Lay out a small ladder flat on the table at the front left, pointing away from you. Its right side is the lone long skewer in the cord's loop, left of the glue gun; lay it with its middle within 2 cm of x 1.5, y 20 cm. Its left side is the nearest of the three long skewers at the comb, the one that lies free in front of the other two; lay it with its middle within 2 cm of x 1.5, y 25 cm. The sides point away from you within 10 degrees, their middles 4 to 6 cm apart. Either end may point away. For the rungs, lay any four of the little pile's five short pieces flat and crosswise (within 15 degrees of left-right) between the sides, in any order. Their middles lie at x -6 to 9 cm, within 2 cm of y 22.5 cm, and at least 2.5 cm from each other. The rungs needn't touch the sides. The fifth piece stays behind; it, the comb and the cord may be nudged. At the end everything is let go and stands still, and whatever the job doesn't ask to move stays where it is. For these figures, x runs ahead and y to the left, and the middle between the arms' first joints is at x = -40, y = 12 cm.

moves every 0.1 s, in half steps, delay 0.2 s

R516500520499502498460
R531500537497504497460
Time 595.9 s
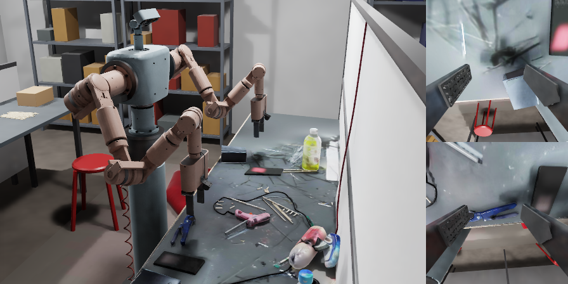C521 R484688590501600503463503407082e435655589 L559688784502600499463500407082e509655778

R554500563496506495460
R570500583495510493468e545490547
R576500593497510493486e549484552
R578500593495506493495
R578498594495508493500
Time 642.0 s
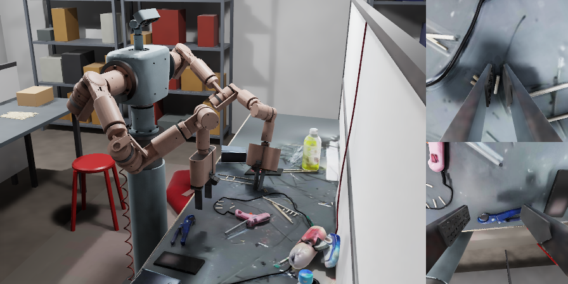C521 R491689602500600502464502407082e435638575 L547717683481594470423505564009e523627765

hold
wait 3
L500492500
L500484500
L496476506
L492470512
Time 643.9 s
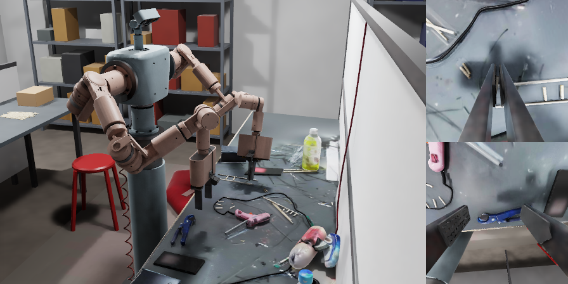C521 R491689602500600502464502407082e435638575 L538708693488593466409504542004e526643785

L471538537501480504498
L483534511500494500498
L495520504500498500514
L498506501500500500512e488510496
Le489508493
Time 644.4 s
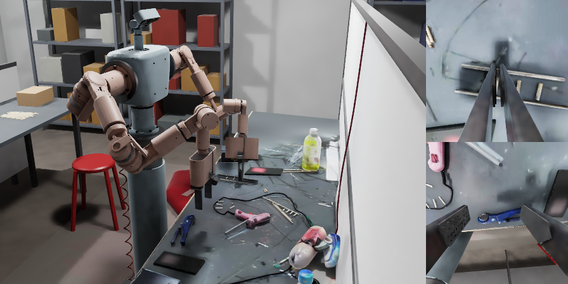C521 R491689602500600502464502407082e435638575 L530715704495594465403503523007e516660797

hold
hold
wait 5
L507476491498496501500
L514454482498494501500
L541460444494486500500
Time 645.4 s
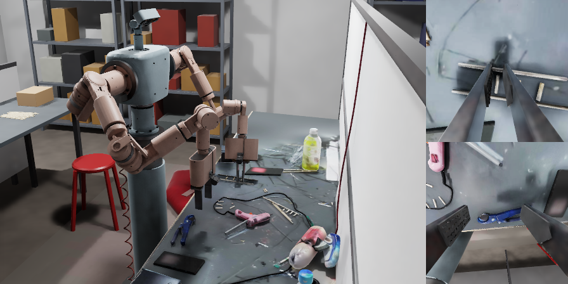C521 R491689602500600502464502407082e435638575 L530716704495594466403503523015e515661796

L564474410491476499500
L571488399489472500500e499464423
L570492397490474502500
L561496411490476502500
L551494421491480499500
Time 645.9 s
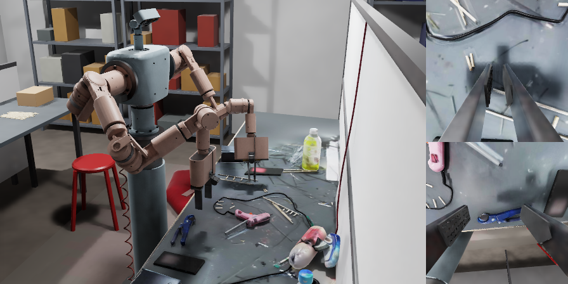C521 R491689602500600502464502407082e435638575 L544710686501591459400503504015e516654783

L535508444496486500500e510460464
L523518464496490501500e514468480
L513520489
L502516506
L499512509
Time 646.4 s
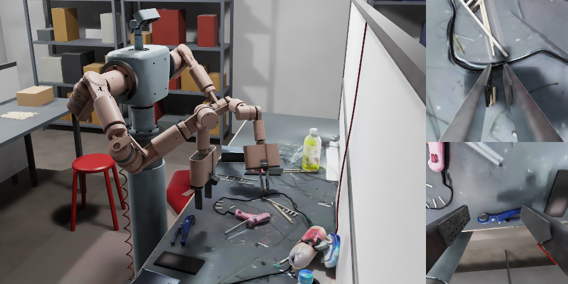C521 R491689602500600502464502407082e435638575 L555712671507589455401503490015e517645772

L499510509
L498506507e511498513
L499504503e512494508
L501502504
hold
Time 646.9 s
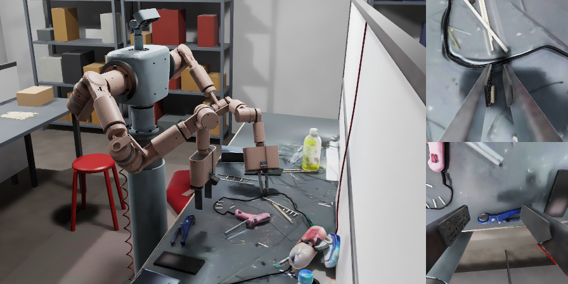C521 R491689602500600502464502407082e435638575 L554714672507589454401502489015e518645774

hold
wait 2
L501504504
L505510509500502500500
L504510509
L501508508
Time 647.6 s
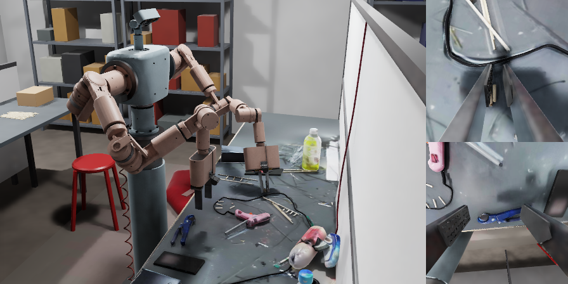C521 R491689602500600502464502407082e435638575 L555714673507589454401503490015e518645775

L499506513
L498504518
L497504516
L499502513
L500502506500500500485
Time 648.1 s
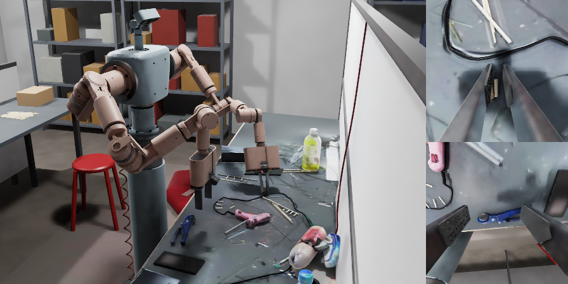C521 R491689602500600502464502407082e435638575 L555715675507588454401502490015e519647777

L501502502500500500485
hold
hold
hold
hold
